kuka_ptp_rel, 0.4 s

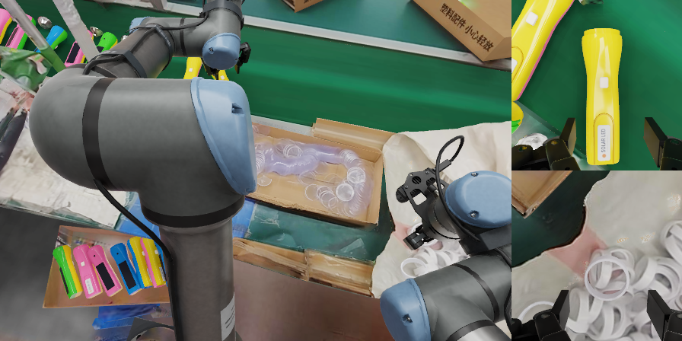R joints -61 -76 -139 -54 72 -15, 385 -284 116, 16 -27 -95, 65 -70 30, 69. L joints -79 -130 -77 -54 95 -27, 772 278 80, 14 10 -99, 60 -80 0, 62. Camera 147 68 768, 42 8 -90, 20 -98 1

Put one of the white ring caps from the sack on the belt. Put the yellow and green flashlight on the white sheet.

R: PTP_REL {A1 -1.85, A2 -6.52, A3 -2.93, A4 10.21, A5 -0.56, A6 -2.00}
R: GRIP(69.2)
L: PTP_REL {A1 0.42, A2 -3.78, A3 -0.66, A4 4.45, A5 -0.07, A6 0.41}
L: GRIP(62.2)
